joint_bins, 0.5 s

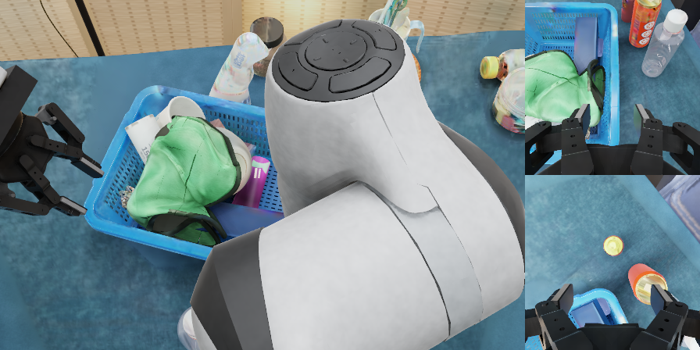R joints 7 -19 22 -141 2 117 111, 359 -59 257, -6 -13 -99, -78 63 -4, 76. L joints -6 3 21 -126 -34 107 91, 471 247 229, -14 -57 -81, -97 25 -1, 44. Camera 206 21 784, 46 0 -89, 1 -100 0

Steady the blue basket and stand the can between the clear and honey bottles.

127 128 128 128 130 128 127 229 128 128 128 128 128 128 128 131
